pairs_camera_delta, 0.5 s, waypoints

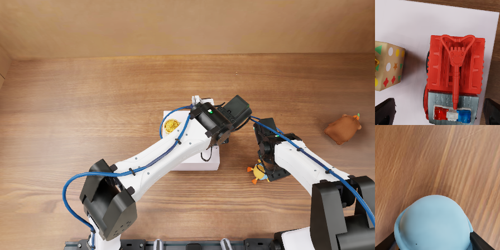R 291 143 827, 35 36 87, 26 85 -46, 46. L 43 26 744, -11 4 99, 99 -12 11, 77. Camera 850, -2 -42 -91

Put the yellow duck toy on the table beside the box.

R: position x=-58 y=-28 z=-62 rotation rx=+7.6 ry=-8.9 rz=-11.7 grip=-44 | L: position x=-48 y=+1 z=-61 rotation rx=+3.3 ry=+3.6 rz=-1.9 grip=+1
